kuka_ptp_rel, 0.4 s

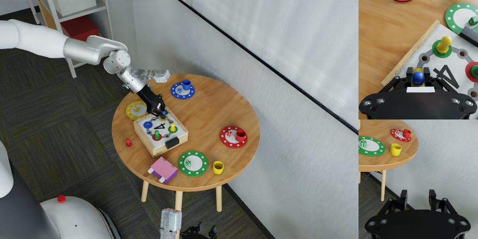R joints 47 81 -95 -87 46 -29 -5, 454 -400 112, 85 36 -39, 51 -76 41, 34. L joints -58 30 75 -66 -50 32 -17, 573 57 78, 41 -49 -77, -76 -65 1, 15. Camera 223 -614 911, 35 56 -75, 86 -51 2

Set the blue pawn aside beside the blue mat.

R: GRIP(33.7)
L: PTP_REL {A1 -1.14, A2 1.31, A3 -0.75, A4 -1.54, A5 -0.86, A6 2.02, A7 0.06}
L: GRIP(0.0)
